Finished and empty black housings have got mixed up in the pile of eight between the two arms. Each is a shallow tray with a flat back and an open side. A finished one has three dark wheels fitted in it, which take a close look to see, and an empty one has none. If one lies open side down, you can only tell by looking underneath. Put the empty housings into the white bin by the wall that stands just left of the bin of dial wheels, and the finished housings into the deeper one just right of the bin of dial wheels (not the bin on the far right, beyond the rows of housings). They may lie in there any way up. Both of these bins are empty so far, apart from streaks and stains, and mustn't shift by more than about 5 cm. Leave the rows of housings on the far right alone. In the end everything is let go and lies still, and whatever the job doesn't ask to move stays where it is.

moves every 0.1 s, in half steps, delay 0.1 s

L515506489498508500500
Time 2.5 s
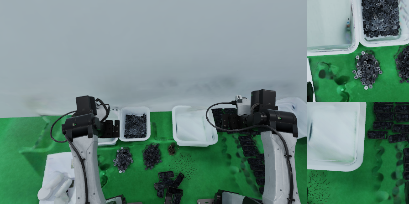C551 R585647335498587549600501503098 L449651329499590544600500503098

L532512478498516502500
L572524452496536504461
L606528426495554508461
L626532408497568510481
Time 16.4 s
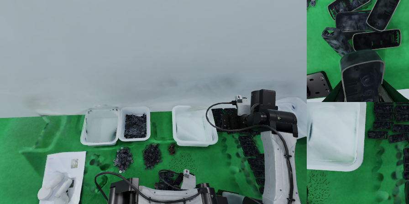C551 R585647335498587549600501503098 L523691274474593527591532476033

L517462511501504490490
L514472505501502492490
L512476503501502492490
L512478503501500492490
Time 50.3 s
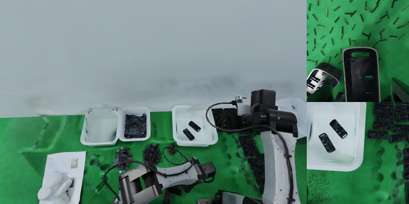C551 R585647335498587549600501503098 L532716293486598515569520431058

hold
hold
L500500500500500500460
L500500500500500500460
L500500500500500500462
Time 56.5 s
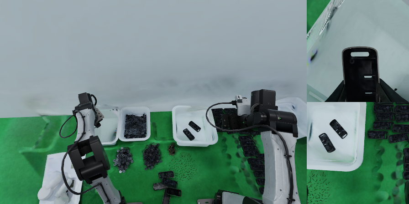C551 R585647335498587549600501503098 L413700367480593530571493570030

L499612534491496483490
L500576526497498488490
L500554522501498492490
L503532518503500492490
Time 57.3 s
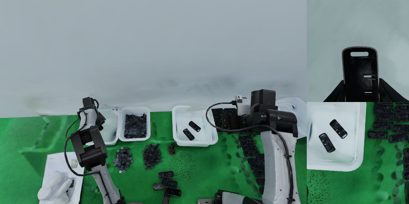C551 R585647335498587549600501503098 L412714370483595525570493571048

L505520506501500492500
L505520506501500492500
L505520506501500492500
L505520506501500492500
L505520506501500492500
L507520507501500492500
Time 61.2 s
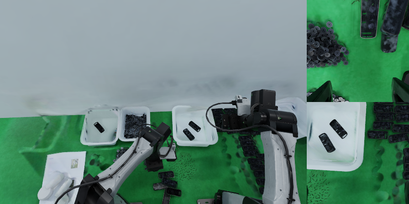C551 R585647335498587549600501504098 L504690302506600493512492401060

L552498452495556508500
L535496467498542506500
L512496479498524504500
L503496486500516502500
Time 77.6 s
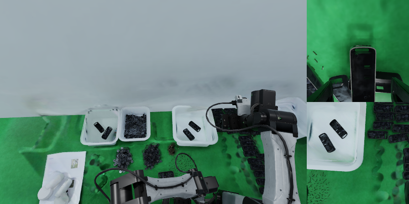C551 R585647335498587549600501504098 L527711276485599505490504401058

L472544500493502507500
L472540500496500506500
L474530500496500506500
L474522500496500506500
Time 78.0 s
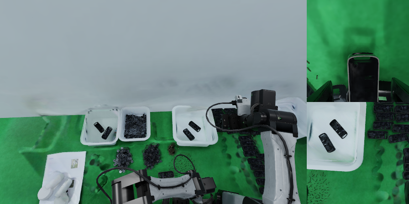C551 R585647335498587549600501504098 L526715276485599505489503401058

L478516500496500506500
L478516500496500506500
L478516500496500506500
L478516500496500506500
L478516500496502506500
L478516500496502506500
L478516500496500506500
L478516500496500506500
L478516500496500506500
L478516500496500506500
L478516500496500506500
L478516500496500506500
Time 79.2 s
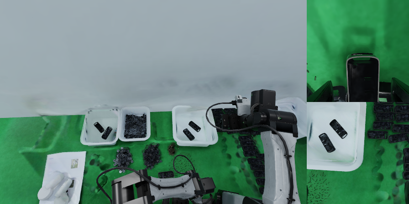C551 R585647335498587549600501504098 L526716276484599504489503401058

L484510499496502506500
L492506497
L496502498
L496502500
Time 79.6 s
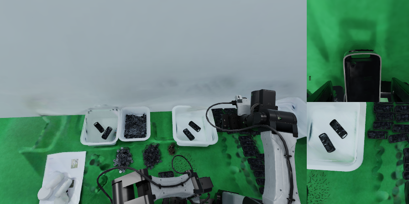C551 R585647335498587549600501504098 L524717276482598503489501401058

hold
hold
L496502500
hold
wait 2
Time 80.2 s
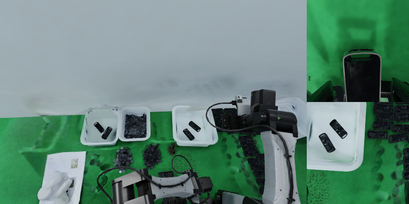C551 R585647335498587549600501504098 L524718276482598503489501401058

hold
hold
L500500500500500500460
L500500500500500500460
L500500500500500500462
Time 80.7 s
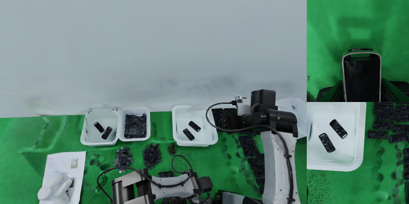C551 R585647335498587549600501504098 L524718276482598503489501401029

L500500500500500500471
L500500500500500500471
L500500500500500500471
L500490500
L500482500
L506456500
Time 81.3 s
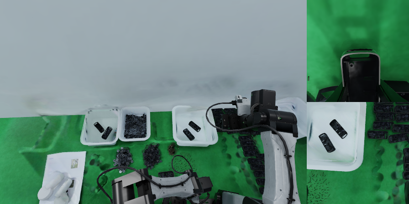C551 R585647335498587549600501504098 L523718276481598503489500401029

L510430501
L517398509503498490490
L523376518505498482490
L518376524506500480490
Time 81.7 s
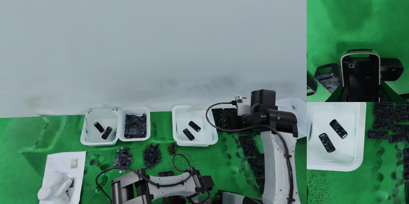C551 R585647335498587549600501504098 L520709276474597501489498401029

L514388525506502480490
L510418521505502484490
L511436517505502486490
L511454511505502488490
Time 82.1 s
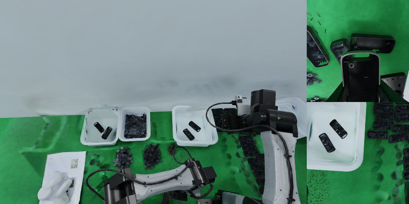C551 R585647335498587549600501504098 L520696279477597500490498401029

L513464509505502488490
L513470507505502488490
L511470507505500488490
L511472507505500488490
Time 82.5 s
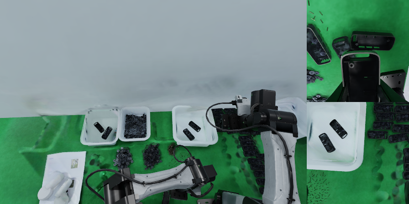C551 R585647335498587549600501504098 L520694279477597500489498401029

L511472507505500488490
L511472507505500488490
L512472505505500488490
L512472505505500488490
L512472505505500488490
L512472505505502488490
L512472505505500488490
L510474505505500490490
L510478505505500492490
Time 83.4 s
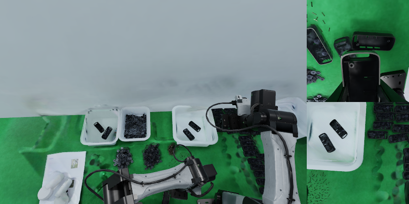C551 R585647335498587549600501504098 L520693279479598501489498401029

L508480505505500492490
L508480505505500492490
L508482505505500492490
L508482505505500492490
L508482505505500492490
L508482505505500492490
L508482505505500492490
L506482504505500492490
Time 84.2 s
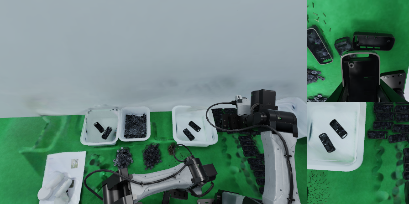C551 R585647335498587549600501504098 L521693280480598501489499401029

L504488502
L502494502
hold
hold
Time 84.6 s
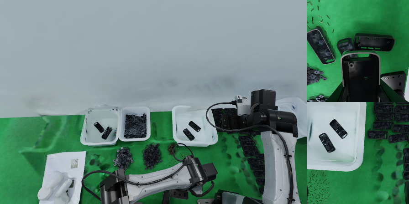C551 R585647335498587549600501504098 L521691280483598502489500401029

L487498515502490498490
L472498530504480496490
L435498565511452493490
L398504590513432493490
L375510610515414493490
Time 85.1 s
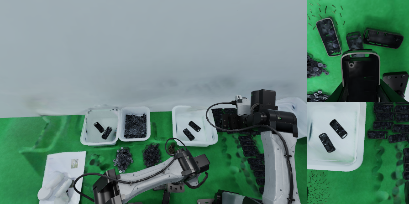C551 R585647335498587549600501504098 L514688289489599502511503401029

L366512616517410493490
L364514615515408493490
L364516613513408493490
L367518612511410493490
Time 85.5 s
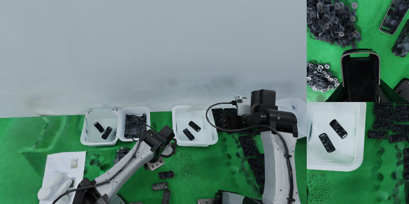C551 R585647335498587549600501504098 L495687309495600508556509417029

L369520608509410493490
L373520608507410489490
L378518617509410487490
L384514623511408483490
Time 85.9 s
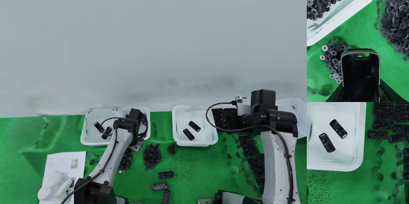C551 R585647335498587549600501504098 L468688331494599515592512464029

L388514623514406479490
L388516623514404477490
L386518623514402477490
L386522625514402475490
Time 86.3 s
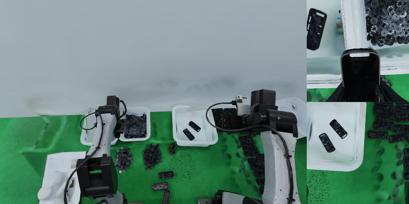C551 R585647335498587549600501504098 L450688349492597521599506508029

L385528627514400475490
L411570605500418478490
L437612583486436479490
L472634550477460482490
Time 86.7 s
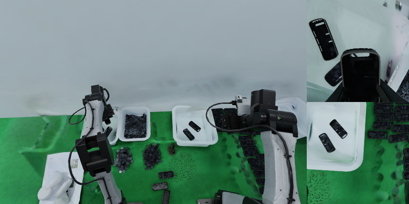C551 R585647335498587549600501504098 L430692370489597524586497552029

L490632529479478486490
L499596516487488491490
L499566516496492494490
L499542512500494496490
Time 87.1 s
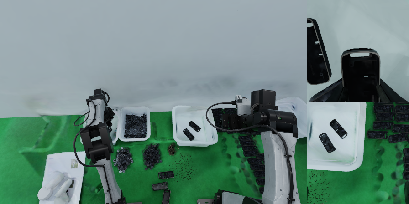C551 R585647335498587549600501504098 L428709374492599513579498561029

L502534504498496496490
L502536496494496496490
L502536494492496495490
L502536494493496493490
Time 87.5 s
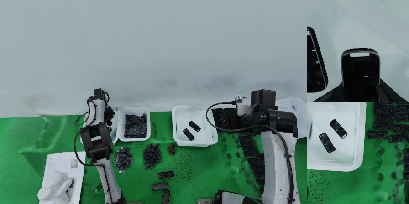C551 R585647335498587549600501504098 L428710376492599515578497562029

L502536494492496495490
L502536494492496495490
L502536494492496495490
L502536494492498495490
L502536494492498495490
L502530496494498496490
L502524496496498496490
L502522496496498496490
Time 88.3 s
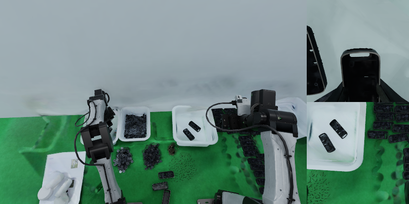C551 R585647335498587549600501504098 L428711376493599514578497562029

L502524496496498496490
L502522496
L500522496496498498490
L500522496
L500522496
L500522496
L500522496
L500522494494498498490
L502520494494498498490
L502514494
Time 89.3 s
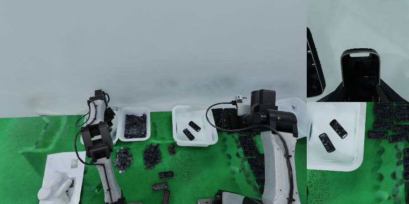C551 R585647335498587549600501504098 L428713376493599513578497563029

L502506496
L502504496
L502504496
L502504496
L502504496
L502504496
L502504496
L502504496
L502504496
L502504496
L502504496
L502504496498500498520
L502504496498500498520
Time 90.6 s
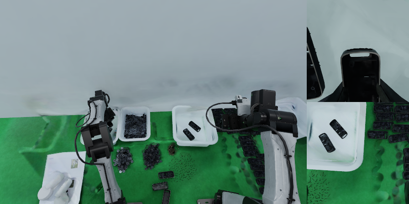C551 R585647335498587549600501504098 L428714376493599513577497563031

L500504496498500498517
L500504496
L500504496
L500504496
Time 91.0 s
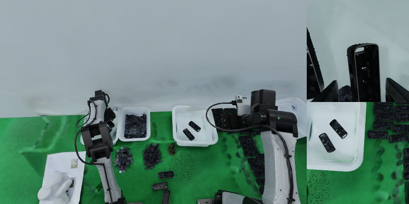C551 R585647335498587549600501504098 L428714375494599512577497563048

L500504496
L500504496
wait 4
L500480496504500502500
L503462492508500503500
L512414475518502505500
L519358463529504510500
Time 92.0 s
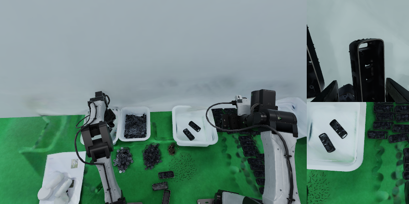C551 R585647335498587549600501504098 L429715373495599510577498564048

L551348438531516511511
L583374414525526510511
L609430386507536507505
L626466382500544506500
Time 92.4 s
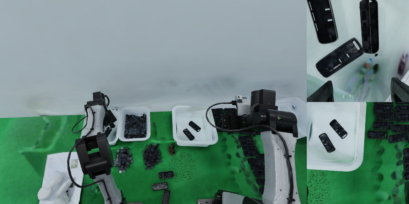C551 R585647335498587549600501504098 L439697357494598519582494557058

L624476380498544506500
L618472379500544506500
L616472379500542506500
L614476377500540506500
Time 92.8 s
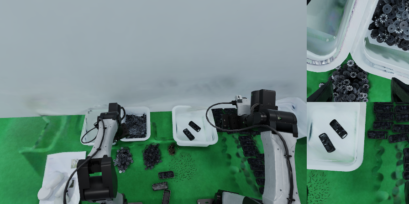C551 R585647335498587549600501504098 L460696335498599514593497537058

L612484377498538506500
L608488376498534506500
L604492378500532506500
L602494376500528506500
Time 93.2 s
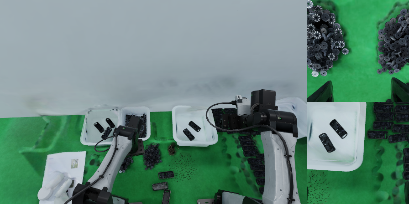C551 R585647335498587549600501504098 L478695316500600508599499515058

L602496376500526504500
L602500378500522504500
L600502382500520502500
L598502383498518502500
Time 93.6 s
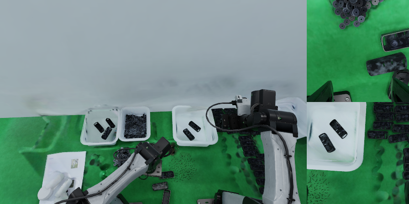C551 R585647335498587549600501504098 L498695294499600504600501490058

L582504398498512502500
L577500416498508500500
L563488445500502494500
L551482464501500490500
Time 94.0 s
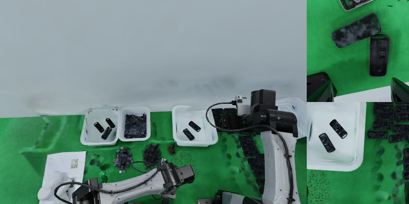C551 R585647335498587549600501504098 L511699275493600501597507477058

L534482483503498490500
L527482492503500490500
L522482498503500490500
L522482498503502488500
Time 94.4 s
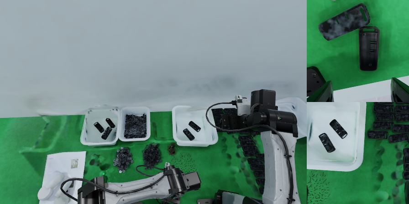C551 R585647335498587549600501504098 L513699273492600501597507478058

L520482498505502488500
L520482500505502488500
L520482500505502490500
L520482500503502490500
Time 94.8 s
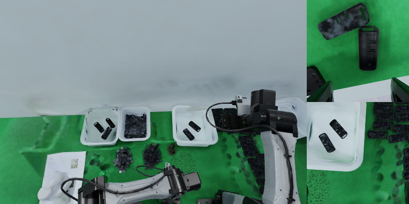C551 R585647335498587549600501504098 L513699273492600500597507478058

L520482500503502488500
L520482500505504488500
L520480500505504488500
L520482500505504490500
L520480500503504488500
L520482500503502488500
L520482500505502488500
L518502497505504488500
L518522495505504488500
L509560491503504492500
L495588486
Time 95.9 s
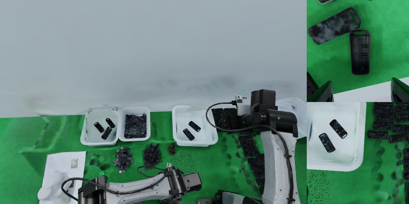C551 R585647335498587549600501504098 L516703273498600502597502478058

L493590485
L491582487
L495560492
L496544494
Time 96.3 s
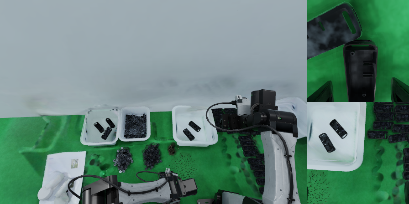C551 R585647335498587549600501504098 L515717272498600502597503478058

L498522494
L500508494
L502500494
L504498494
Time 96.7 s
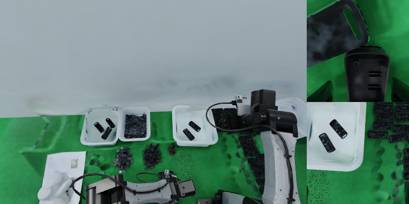C551 R585647335498587549600501504098 L514721272496600501597504478058

L504500494
L504500494
L504500496
L504498494
L504498494
L504500494
L504500496
L504498496
L504498496
L504498494
L504498494
L504498496
L504498496
L504498494502502498460
L504498494502502498460
L504498496502502496462
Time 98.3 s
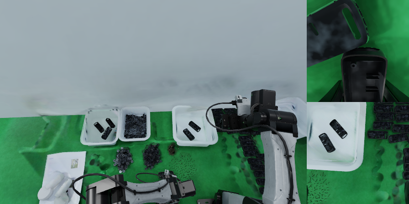C551 R585647335498587549600501504098 L514721272496600501598504478035

L504498496502504496468
L504498496502504496468
L504496496502504496468
L504488496
L504478496
L506450498502504494490
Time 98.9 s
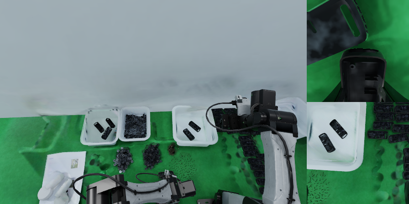C551 R585647335498587549600501504098 L513721272495600501597505478033

L512422499503504492490
L523384510505504484490
L523364516506502480490
L516372519506504480490
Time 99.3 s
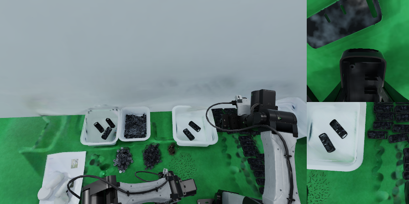C551 R585647335498587549600500504098 L510708271490599500597510478032

L512388521506504480490
L511418517505506484490
L511436513505506484490
L513456509505506486490
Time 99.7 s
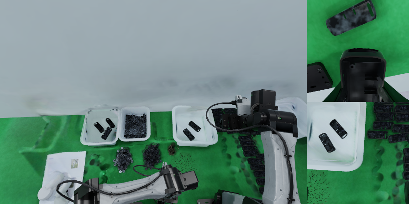C551 R585647335498587549600500504098 L510695273492600500597507479032

L513468507505506486490
L513474507505506486490
L511476507505504488490
L511474507505504488490
